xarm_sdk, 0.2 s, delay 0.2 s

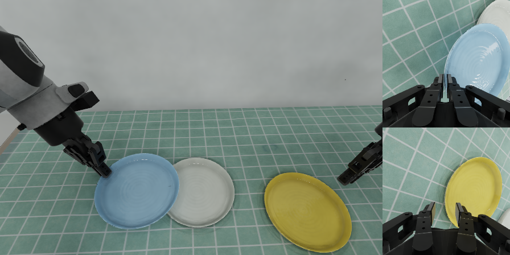R 332 -317 67, -19 41 -89, -38 80 46, 33. L 350 250 78, -19 -42 -89, -38 -80 46, 6. Camera 80 45 481, 71 0 -71, -1 -100 -1
right.set_servo_cartesian([331.7, -316.7, 66.9, 152.9, 0.2, -154.8])
right.set_gripper_position(328)
left.set_servo_cartesian([350.5, 250.2, 77.7, 152.6, -0.2, -25.3])
left.set_gripper_position(56)

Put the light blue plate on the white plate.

right.set_servo_cartesian([331.5, -316.9, 67.1, 152.9, 0.1, -154.8])
right.set_gripper_position(329)
left.set_servo_cartesian([359.4, 188.0, 75.4, 152.8, -0.4, -25.1])
left.set_gripper_position(0)
